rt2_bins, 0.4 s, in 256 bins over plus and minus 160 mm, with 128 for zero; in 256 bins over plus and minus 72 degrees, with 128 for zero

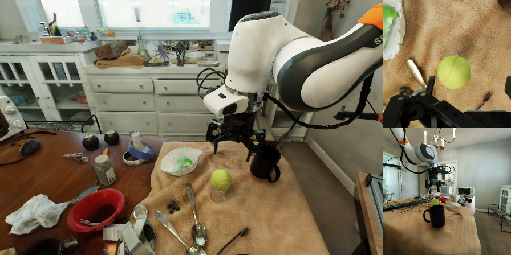R 507 122 172, 8 -7 -99, -97 -22 -7, 87. Camera 382 530 511, 46 -73 -51, -85 -53 -1

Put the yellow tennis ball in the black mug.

0 129 130 126 129 129 128 0
